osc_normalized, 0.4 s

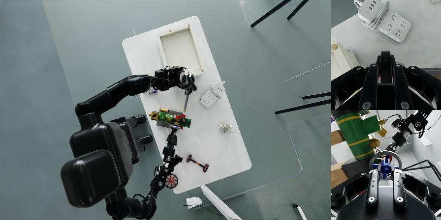R 364 -8 199, 55 84 1, 24 -17 96, 24. L 572 212 165, 42 -26 -87, -52 -85 0, 21. Camera 334 84 1414, 1 4 -100, 95 -32 0

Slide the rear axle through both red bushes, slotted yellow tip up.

[0.000, 0.000, 0.000, 0.000, 0.000, 0.000, 0.57, -0.011, -0.029, -0.056, 0.000, 0.000, 0.000, 1.00]
